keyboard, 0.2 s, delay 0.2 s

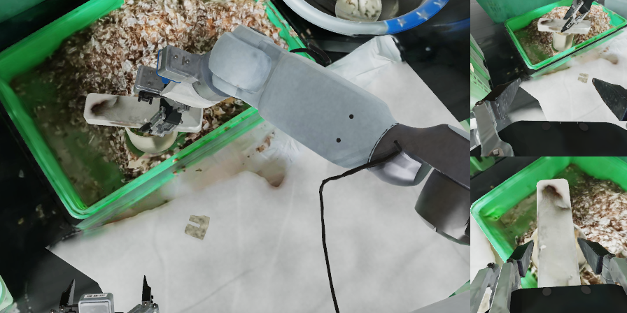R -161 1111 429, -58 81 6, 9 -1 100, 66. L -184 994 124, -6 62 78, 100 3 6, 101. Camera 1218, 0 95 30, 100 0 0

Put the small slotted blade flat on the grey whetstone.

R> d16 r23 s4 z15 L> d7 f10 w7 k2 e8 j3 x8
